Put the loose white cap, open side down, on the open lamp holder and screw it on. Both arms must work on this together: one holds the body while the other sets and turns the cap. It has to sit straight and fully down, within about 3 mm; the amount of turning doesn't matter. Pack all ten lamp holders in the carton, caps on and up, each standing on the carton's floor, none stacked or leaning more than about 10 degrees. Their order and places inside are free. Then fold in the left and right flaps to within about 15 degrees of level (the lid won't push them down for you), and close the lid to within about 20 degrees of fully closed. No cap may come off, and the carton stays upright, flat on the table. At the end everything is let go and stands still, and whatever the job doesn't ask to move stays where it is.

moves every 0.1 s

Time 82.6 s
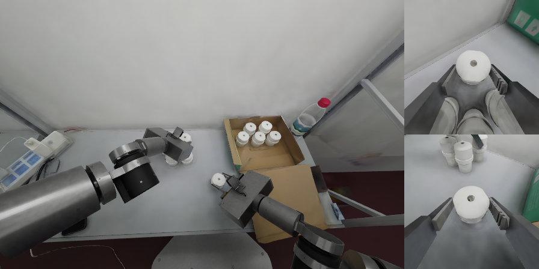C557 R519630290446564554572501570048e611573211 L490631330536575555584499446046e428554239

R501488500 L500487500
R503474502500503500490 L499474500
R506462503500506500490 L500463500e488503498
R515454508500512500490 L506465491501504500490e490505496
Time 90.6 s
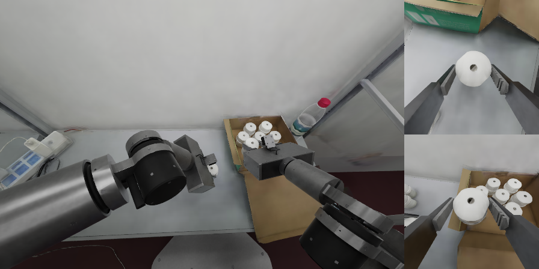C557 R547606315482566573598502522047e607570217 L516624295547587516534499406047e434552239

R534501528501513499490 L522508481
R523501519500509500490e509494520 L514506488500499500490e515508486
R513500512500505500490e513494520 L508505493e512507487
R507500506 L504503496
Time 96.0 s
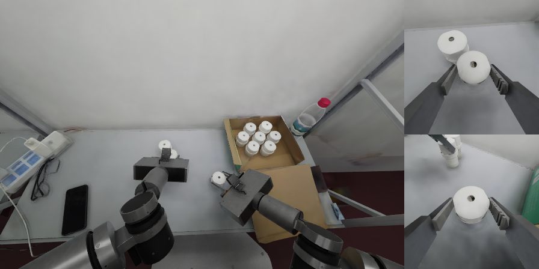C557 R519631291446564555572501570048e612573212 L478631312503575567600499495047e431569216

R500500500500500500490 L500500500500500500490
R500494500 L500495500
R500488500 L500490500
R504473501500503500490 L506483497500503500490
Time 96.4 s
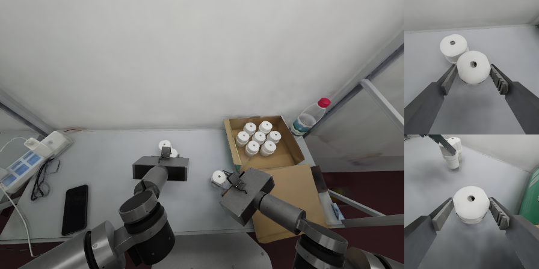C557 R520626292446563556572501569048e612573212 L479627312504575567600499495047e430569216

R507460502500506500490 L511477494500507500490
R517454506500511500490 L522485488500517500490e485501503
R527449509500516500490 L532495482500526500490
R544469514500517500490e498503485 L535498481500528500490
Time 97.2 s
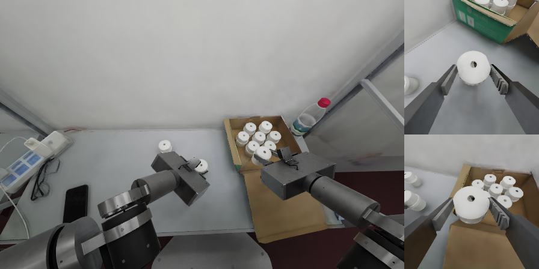C557 R556606305475563573595501532048e618575206 L507622297549575545569499428047e422566223

R562502520500515500490 L536502480500527500490
R553502517500514500490e520500506 L531505483500524499490
R544502514500511500490e518499508 L525507487500521499490e513488515
R530501510500507499490 L516505492499513500490e516496504
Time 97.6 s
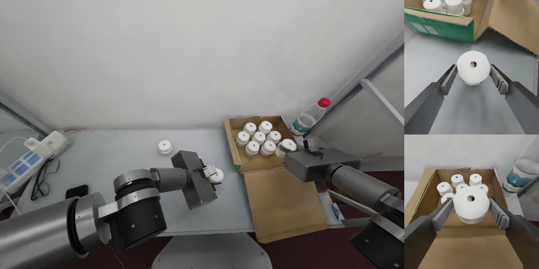C557 R578607313489564576599501513048e624575207 L519625291561575526539500408047e423560232

R518500506500505499490 L512503494498506499490
R508500503 L505502497500504500490
R502500500e506500502
Re505500502
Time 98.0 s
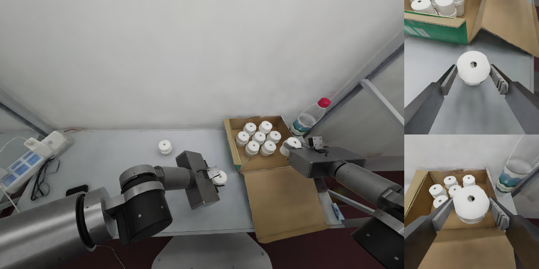C557 R581607314492564577600501510048e626575208 L521626290562575522535499406047e425559233

hold
hold
hold
R505503502500498501490 L500501500
R509506504500497501490 L500502500
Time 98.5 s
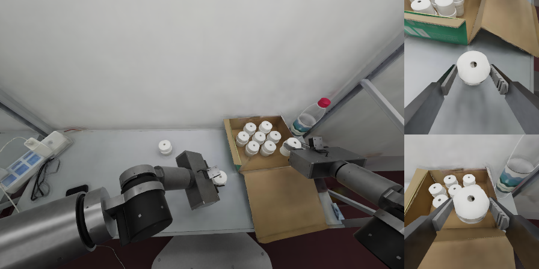C557 R581608314490564576599502511048e627575208 L521626290562575522535499406047e425559233

R509519503500498500490 L501504500
R506531502500498500490 L501507500e510510486
R504536500 L501507500e511511483
R501536500 L501506498499499498490
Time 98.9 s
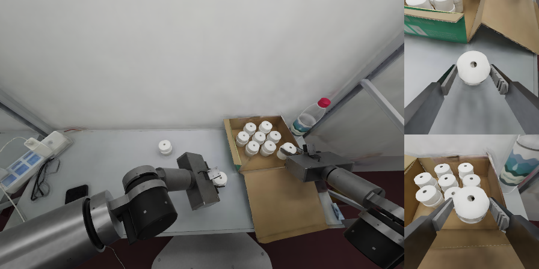C557 R584621316488564576599502514048e631575207 L522629290563575522535499406047e429562229

R500527500 L500505500
R499518500 L500504501
R499513500 L500503500e507503493
R500510500 L500503500e507504492
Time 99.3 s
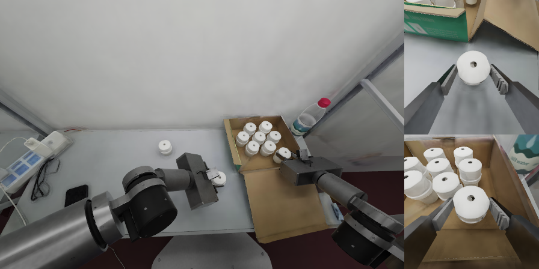C557 R584628316488564576599501514048e630575206 L521630290563574523535499406047e430562228

R500504500500500500514 L501501499500500500514
R500501500500500500509 L500500500500500500512
hold
hold
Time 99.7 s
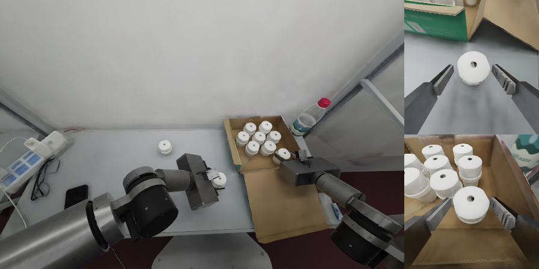C557 R584630316488564576599501514056e630575206 L522631290563574523535499406059e431563227

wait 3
R500494498 L499496499
R500488497 L497491499
R499477493 L492482498
R498467490500499500500 L488476498
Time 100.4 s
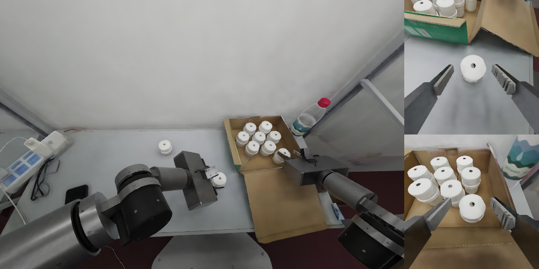C557 R584623315488563577599502514056e630576205 L520626290563574523535499406059e428563227

R481468488500493500500 L477484510500499500500
R465471486500488500500 L467494520500498501500
R456482485500487500511 L463498525500497501500e480496506
R452493485500487500511 L463500526500497500500e481495506
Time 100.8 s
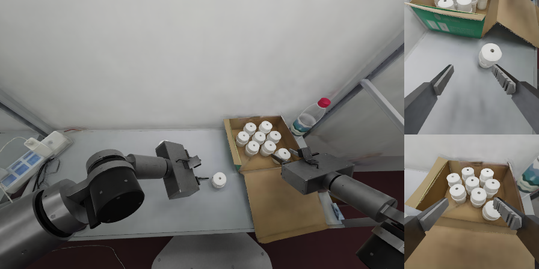C557 R569611307476563574595501531066e631575206 L506622297562574524538499407059e418562229

R450497486499487500500 L462501526500497500500
R449498486499487500500 L462501527500497500500
R448500486500487500500e480500502 L462501527500497500500
R449503485500486500500e478500501 L463501527500497500500
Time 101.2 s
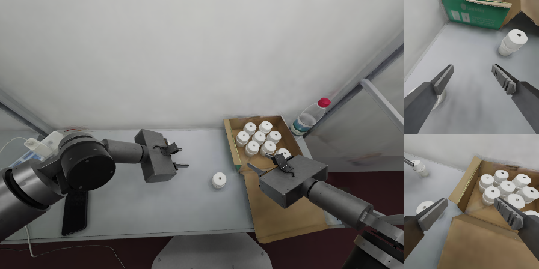C557 R547611300461564567587500550067e624575209 L489622308561574527541499409059e410558233

R451509483500486501500 L463501527499497500500
R455517481500487501500 L463500528500497500500
R462520481500488500500 L468500524500497499500
R467521483500489500500 L473500519499497499500
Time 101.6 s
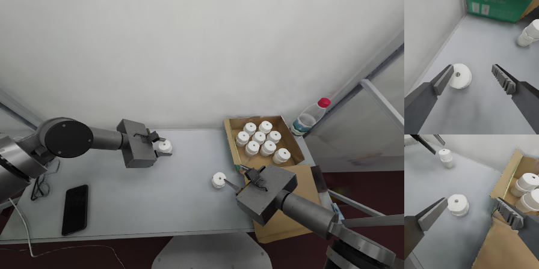C557 R528619291449564558575501566067e619575210 L473623318561574529544498410059e406553238

R478515489500493500500 L483500513
R487509493500496500500 L490499508
R494504497 L495500504
hold
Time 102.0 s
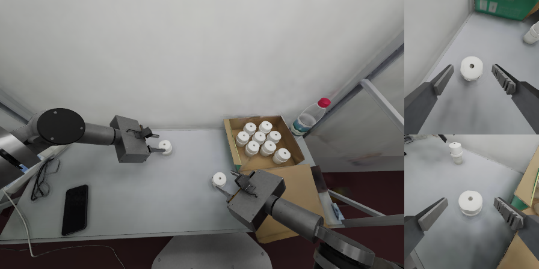C557 R524623288446564554572502570067e617574210 L469623321560574529546498411059e405551240

hold
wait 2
R497503502 L502503501501499501500
R494506505 L503507503
R493512506 L504513503
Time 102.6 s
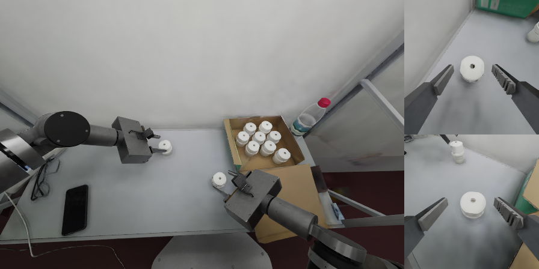C557 R522624288445564554571501570067e616574211 L469625321559575530546499411059e406551240

R494518507500500499500 L506518503
R496516505 L505514502
R497511503 L504508502
R499505501500500500470 L502503501500500500477
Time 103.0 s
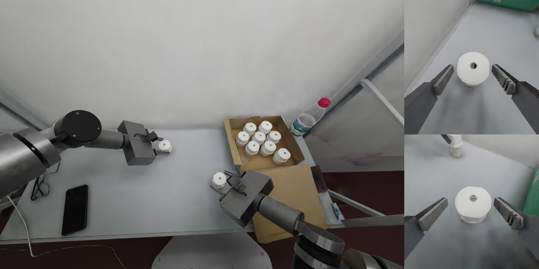C557 R520631290446565554571501570057e612573212 L471631322559575530546499411053e413549243

R500500500500500500470 L501500500500500500477
R500500500500501500491 L500500500500500500489
R500500500500500500491 L500500500500500500489
R500500500500500500491 L500500500500500500489
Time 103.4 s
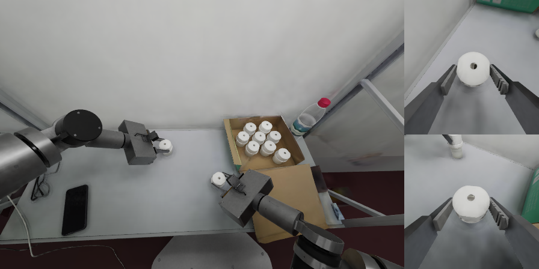C557 R519631291446564554571501570046e612573212 L471631323559575530546499411047e413549243

R500494500 L500493500
R500487500 L500486500
R503473501500503501490 L513482490500502500490
R507461503500506501490 L526480481
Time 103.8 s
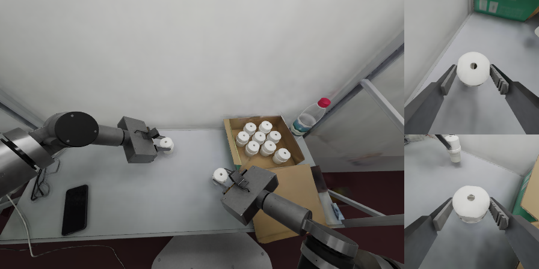C557 R520621292447563557574501567047e612573211 L476624321560574530546499411047e410551240

R519453507500513500490 L536490472500503500490
R529448511500519500490 L544499467500504500490
R544470517500519500490 L547501466500504501490
R558492522500519500490 L547500466501504501490
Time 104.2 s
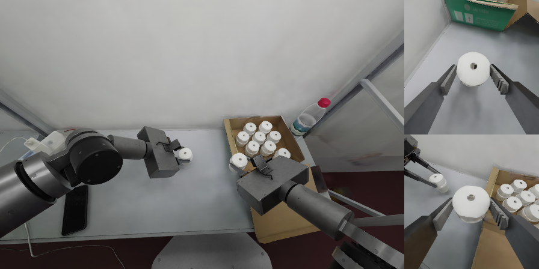C557 R536605299464563568589502546047e611574208 L495622308560575527542499409047e414557234

R562501523500519499490 L547501466501504500490
R561503523500518499490 L547501466500504500490
R553503520500515500490e517501507 L544505468500503500490
R544502517500513500490e518500511 L540509471500503500490
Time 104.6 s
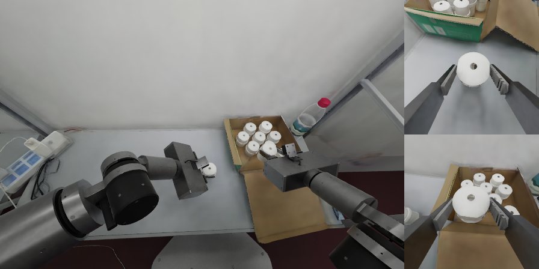C557 R560607309483564575598501521047e616575207 L515624294562575524537500407047e424562229

R530501512500509499490 L528509481
R518501507500505499490 L516507489
R508500503 L507503495
Re506499505
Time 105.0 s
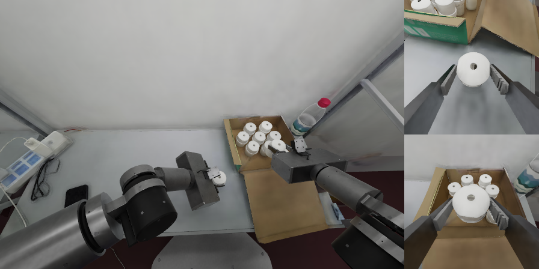C557 R567606312488564576599501515047e618575209 L521626290562575523536499407047e430563227

Re506500504
hold
hold
hold
R500505499500499501490 L500501500500501500490
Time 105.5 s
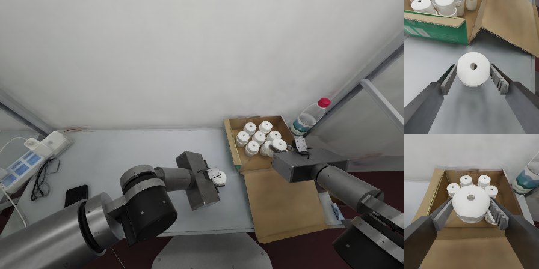C557 R567606312489564576599501514047e619574210 L522626290562575523536499407047e430563227

R499511497 L500502500
R499523498 L499505500
R499532499e509500500 L499507500
R500534499e509500502 L500506500
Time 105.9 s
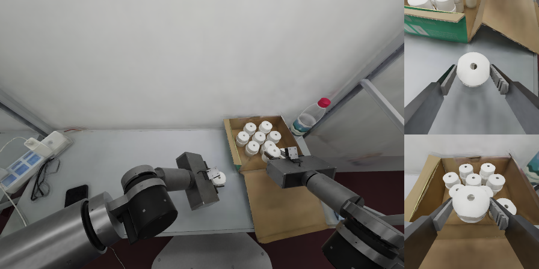C557 R566618311487564576599502515047e622575209 L521629290562575523535499406047e430563227

R501535500 L500505499500501500490
R500526500 L500505500
R499516500 L500505500
R500512500 L500503500
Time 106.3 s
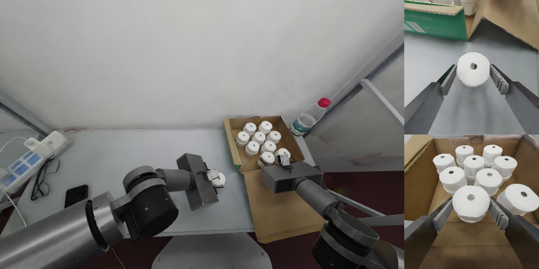C557 R567628311488564576599501515047e622575209 L521631290562575522534499406047e431562228

R500509500e505499505 L500502500
R500504500500499500514e505499505 L500501500500500500514
R500501501500499500510 L500501500500500500512
R500501500
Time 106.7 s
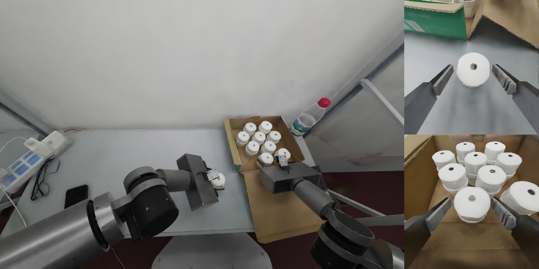C557 R566630311487564576599501516057e623575210 L521631290562575522534499406060e431562228

hold
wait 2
R501493498 L498494499
R500486496 L496489498
R499474492500499500500 L489480497e488507493
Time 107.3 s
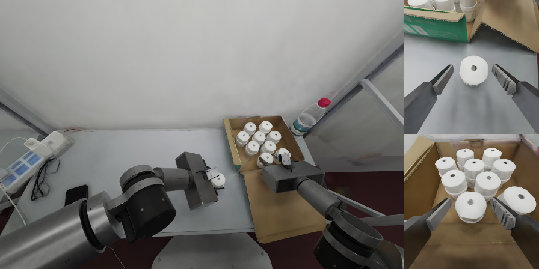C557 R566624310487564576599501516056e624575210 L520627290563575522534499406059e428563227

R497462489500497500500 L483472497e482508492
R479466485499490500511 L469478498500498500500
R462473483499483500511 L456483499500496500500
R452486483500482501500 L450486498500496500500
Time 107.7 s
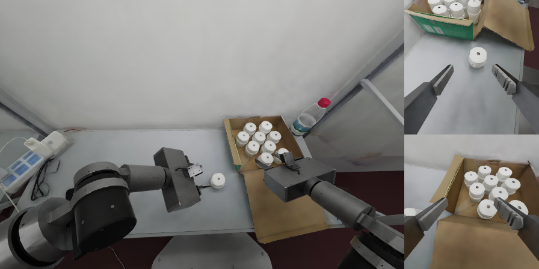C557 R555611303473564572594501534067e625575210 L506617288562574525537500407059e416566222

R447497482500482501500e483501497 L450486499500497500500
R447506481500482500500e480501493 L450487499500496501500
R448514480500483501500 L451486499500496501500e464499486
R455520481500483501500 L456488499500497500500
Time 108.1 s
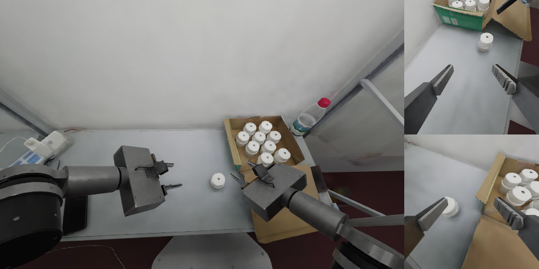C557 R533616293454564562581501559067e620575210 L484610287560574528543500410059e400566217

R463524482500484500500 L461489499500497500500
R475518488500490500500e488500495 L473493499
R485510493500494500500e488501491 L484496499500499500500
R492505496 L493498499
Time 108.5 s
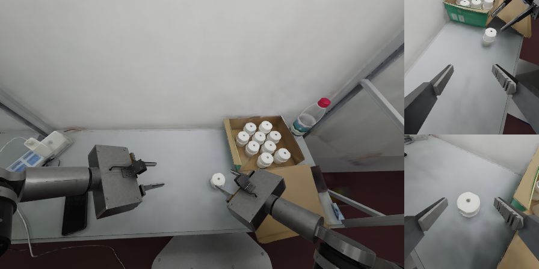C557 R523622288446564555571501570067e617574210 L474607287560574530545500411059e392565214

hold
hold
hold
R497502501
R494505503
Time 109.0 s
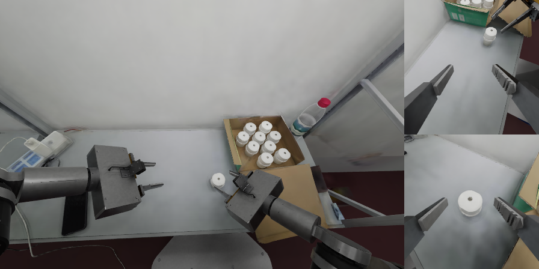C557 R522624288446564554571501570067e616574210 L474607287560574530545500411059e391565214

R492512504
R492518505
R495515504
R497510503
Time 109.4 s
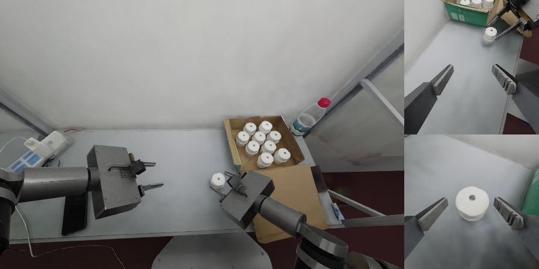C557 R520630289446564554571501570067e612573211 L474607287560574530545500411059e391565214

R499505502500501500470
R500501501500501500470
R500500500500500500490
R500500500500500500491
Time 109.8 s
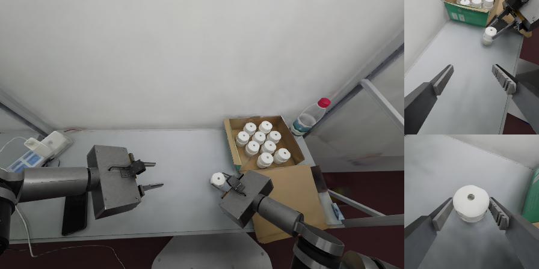C557 R519631290446564555572501570047e611573211 L474607286560574530545500411059e391565214

R500500500500500500491
R500493500
R500487500
R503473501500503500490
R507461504500507500490
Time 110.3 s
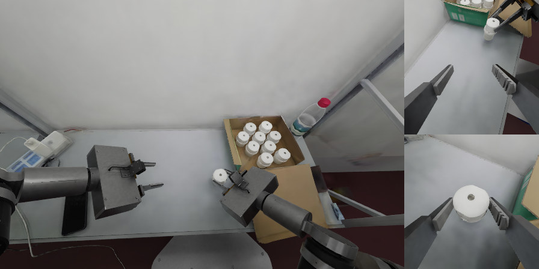C557 R521621291448564557575501567047e611573210 L474607286560574530545500411059e391565214

R517453510500516500490
R528450515500523500490
R541470523500524500490
R552492530500523500490
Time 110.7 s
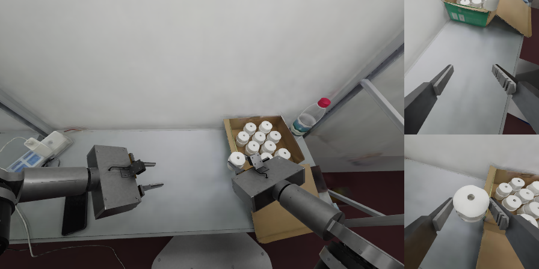C557 R531605298465564569590502543047e605573206 L474607286560574530545500411059e391565214

R549501527500519500490e508499512
R540502523500516500490e513499518
R528502517500510499490
R516501510500506499490
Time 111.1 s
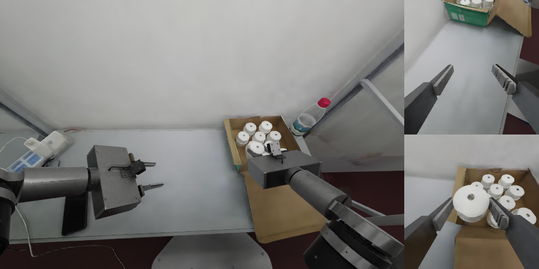C557 R549607309484565575598502519047e608572211 L474607286560574530545500411059e391565214

R507500504500503500490
Re507500506
Re506500506
hold
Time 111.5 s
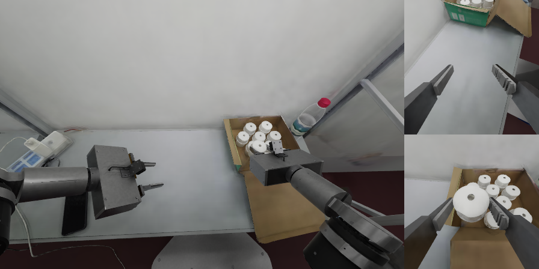C557 R551607310486564575598502517047e609572212 L474607286560574530545500411059e391565214

hold
hold
R498505500500501500490
R496510500501503499490
R497521501
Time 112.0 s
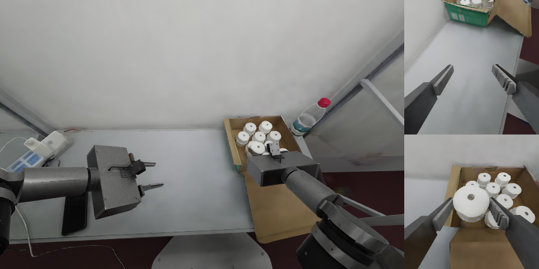C557 R550610310488564576599501515047e608572212 L474607286560574530545500411059e391565214

R498531500e508500507
R500534500e510500509
R501534501
R500525501
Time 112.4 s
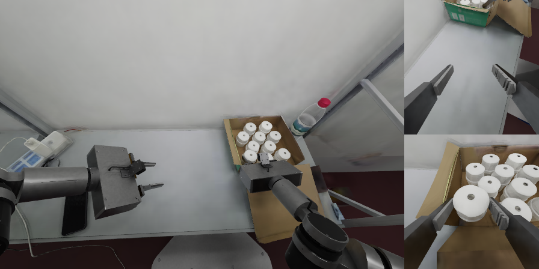C557 R549624310488564576599501515047e609572214 L474607286560574530545500411059e391565214

R501517500
R500511500
R500509500
R500504501500500500514
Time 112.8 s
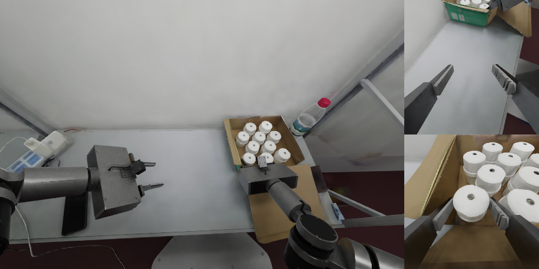C557 R550630310488564576599500515051e610572215 L474607286560574530545500411059e391565214

R500501501500500500509
hold
hold
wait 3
R500495499
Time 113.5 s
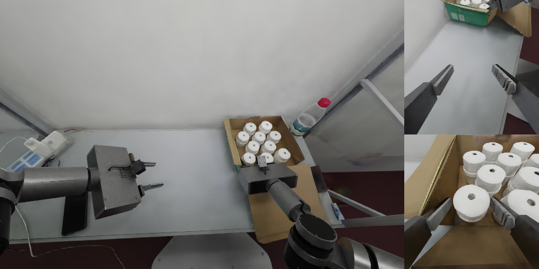C557 R550629310488564576599500515056e610572215 L474607286560574530545500411059e391565214

R500490497
R501482495
R501476492e506503495
R501482494
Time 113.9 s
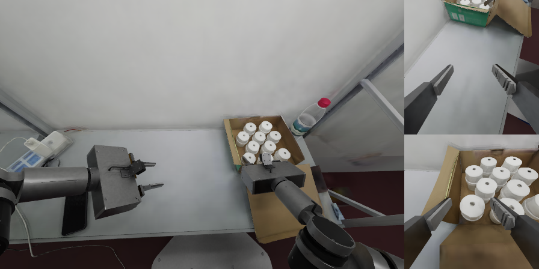C557 R550621308488563576599501515056e611572213 L474607286560574530545500411059e391565214

R501489496
R500495498
hold
hold
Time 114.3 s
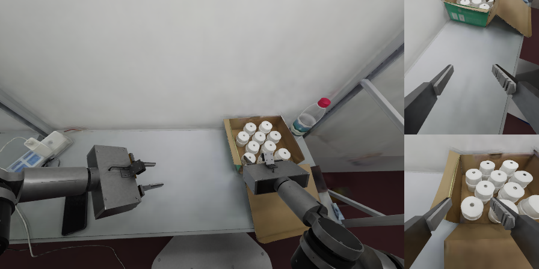C557 R550619308488563576599501514056e611573213 L474607286560574530545500411059e391565214

hold
hold
R494499499501498500460
R488497499502496500460
R475495498503493501467
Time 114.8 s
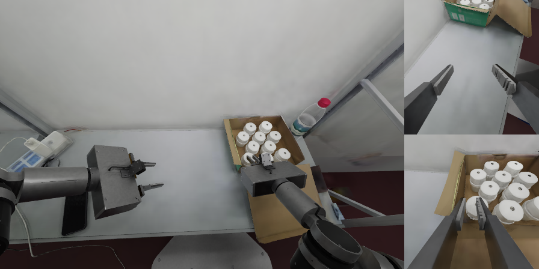C557 R546619307485562577598501519008e610572213 L474607286560574530545500411059e391565214

R464493498505490502486
R461499498506490502500
R462507498506490501500e486497501
R471515500504491500500e488497501
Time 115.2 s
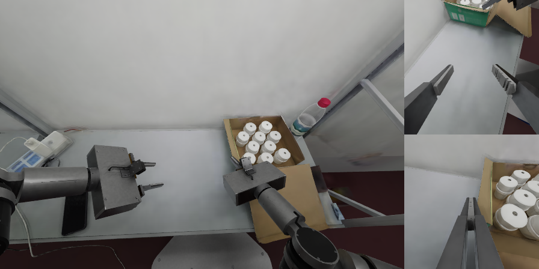C557 R531619305472556578594501533000e607571214 L474607286560574530545500411059e391565214

R480522500503493501500
R494523501502496500500
R505523502
R514511503
